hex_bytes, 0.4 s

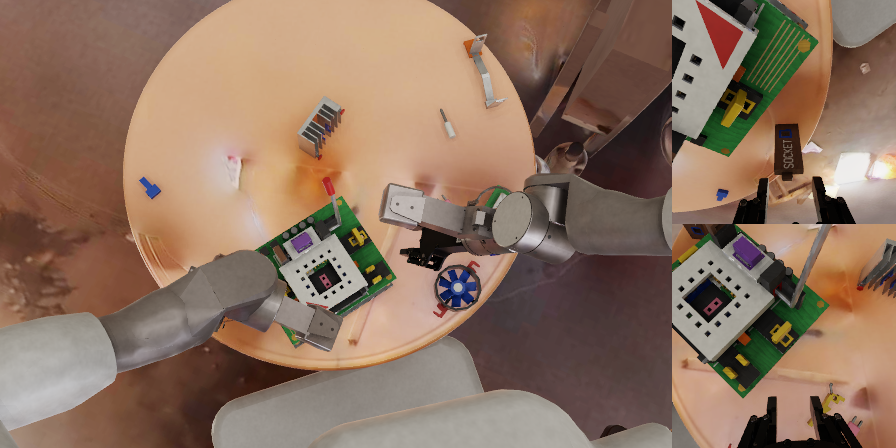R 107 1207 261, -49 86 12, 24 0 97, 31. L -162 1194 178, -24 97 9, -35 0 -94, 41. Camera 1304, 0 97 23, 100 0 0

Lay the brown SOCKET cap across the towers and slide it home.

7FB8007F78008008008FA7FF8038278008087F8688
